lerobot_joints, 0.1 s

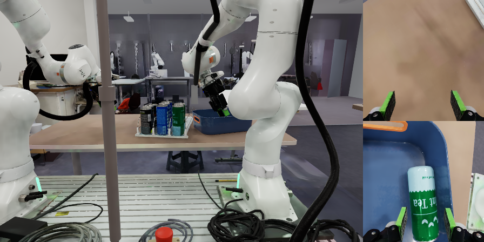R joints 27 -7 -7 -137 -22 105 106, 376 -360 84, -23 -47 -86, -92 -18 34, 60. L joints -21 -17 -1 -158 -1 171 13, 470 223 104, 48 -18 -86, -54 -83 -12, 84. Camera -707 -141 320, 97 -1 -24, -1 -100 -1
{"right_j1.pos": 27.3, "right_j2.pos": -7.0, "right_j3.pos": -6.8, "right_j4.pos": -136.6, "right_j5.pos": -21.8, "right_j6.pos": 105.2, "right_j7.pos": 106.3, "right_grip.pos": 71, "left_j1.pos": -21.1, "left_j2.pos": -17.0, "left_j3.pos": -1.4, "left_j4.pos": -157.6, "left_j5.pos": -0.7, "left_j6.pos": 171.1, "left_j7.pos": 13.4, "left_grip.pos": 100}

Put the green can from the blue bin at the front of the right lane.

{"right_j1.pos": 27.1, "right_j2.pos": -5.7, "right_j3.pos": -6.9, "right_j4.pos": -137.9, "right_j5.pos": -22.3, "right_j6.pos": 107.9, "right_j7.pos": 107.2, "right_grip.pos": 71, "left_j1.pos": -21.1, "left_j2.pos": -17.0, "left_j3.pos": -1.4, "left_j4.pos": -157.6, "left_j5.pos": -0.7, "left_j6.pos": 171.1, "left_j7.pos": 13.4, "left_grip.pos": 100}
